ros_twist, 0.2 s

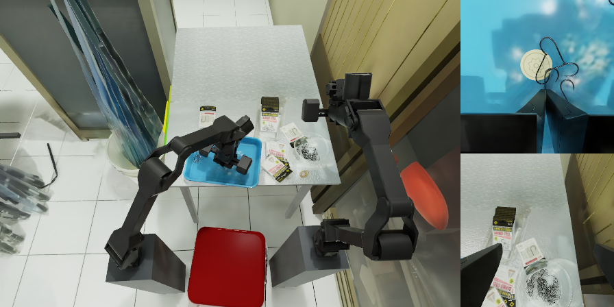R 352 -316 281, 75 -3 -66, -3 -100 0, 86. L 305 -1 14, 2 5 -100, -48 -88 -5, 0. Camera -161 8 912, 50 -3 -87, -5 -100 1

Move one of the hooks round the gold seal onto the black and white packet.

right_twist: {linear: {x: 0.000, y: 0.000, z: 0.000}, angular: {x: 0.00, y: 0.00, z: 0.00}}
right_gripper: {position: 0.086}
left_twist: {linear: {x: -0.001, y: 0.004, z: 0.055}, angular: {x: 0.00, y: 0.00, z: 0.00}}
left_gripper: {position: 0.000}
